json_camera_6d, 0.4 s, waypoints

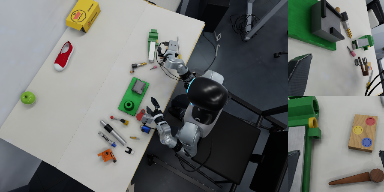R 135 -280 1171, -5 -62 78, 97 16 19, 79. L 33 41 1070, -41 -76 50, 27 -63 -73, 80. Camera 1159, 0 -24 -97
{"right": {"position": [0.135, -0.280, 1.171], "rotation": [0.248, -0.769, -0.588, 0.967, 0.164, 0.194], "gripper": 0.079}, "left": {"position": [0.033, 0.041, 1.070], "rotation": [-0.871, 0.162, -0.464, 0.271, -0.628, -0.729], "gripper": 0.080}}

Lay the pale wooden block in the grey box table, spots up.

{"right": {"position": [0.161, -0.305, 1.217], "rotation": [0.253, -0.818, -0.516, 0.933, 0.347, -0.092], "gripper": 0.080}, "left": {"position": [0.033, 0.041, 1.070], "rotation": [-0.871, 0.162, -0.463, 0.271, -0.628, -0.730], "gripper": 0.080}}
